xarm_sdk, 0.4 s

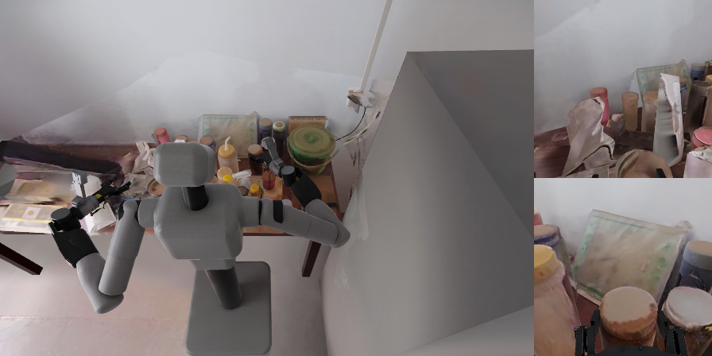R 480 -172 182, 79 55 -26, 57 -82 0, 68. L 262 421 227, 89 -38 -26, -39 -92 2, 70. Camera -480 -213 1179, 62 0 -78, 0 -100 0
right.set_servo_cartesian([480.5, -171.6, 182.0, 179.9, -74.8, 34.8])
right.set_gripper_position(820)
left.set_servo_cartesian([261.8, 421.4, 226.7, 176.7, -75.0, -19.8])
left.set_gripper_position(850)

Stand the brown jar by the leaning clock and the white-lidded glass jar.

right.set_servo_cartesian([491.6, -171.3, 163.6, 180.6, -74.9, 29.2])
right.set_gripper_position(651)
